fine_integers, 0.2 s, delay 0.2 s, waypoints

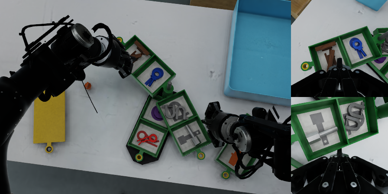R 369 -160 67, 27 26 -93, 91 24 33, 0. L 509 77 139, 25 -43 -87, -86 -50 0, 0. Camera 174 -2 1019, 25 3 -97, 11 -99 0
36922,-15980,6700,18066,24237,5738,0,50932,7716,13935,24348,-14000,6483,0

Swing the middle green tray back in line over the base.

33143,-12354,6647,16798,25768,4908,0,50912,7670,13937,24359,-13952,6571,0
